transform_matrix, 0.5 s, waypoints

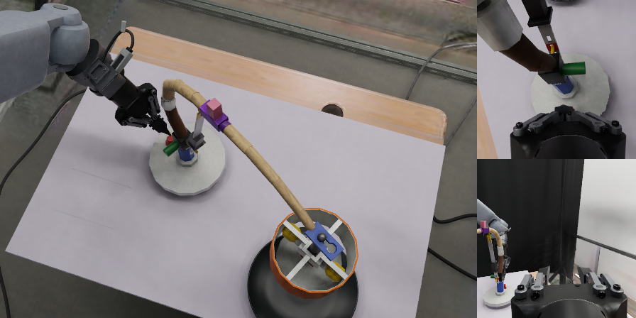R 571 -251 379, 44 89 -12, 90 -44 7, 45. L 526 301 86, 0 -50 -86, -86 44 -26, 0. Camera 156 30 983, 37 12 -92, 32 -95 0
right matrix: -0.009 0.897 0.442 0.571 0.134 -0.436 0.890 -0.251 0.991 0.067 -0.116 0.379; gripper: 0.045
left matrix: -0.508 -0.861 0.003 0.526 -0.744 0.437 -0.504 0.301 0.433 -0.258 -0.863 0.086; gripper: 0.000

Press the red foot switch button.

right matrix: -0.011 0.897 0.442 0.571 0.132 -0.436 0.890 -0.251 0.991 0.068 -0.114 0.379; gripper: 0.046
left matrix: -0.499 -0.867 0.011 0.526 -0.756 0.428 -0.495 0.306 0.424 -0.255 -0.869 0.069
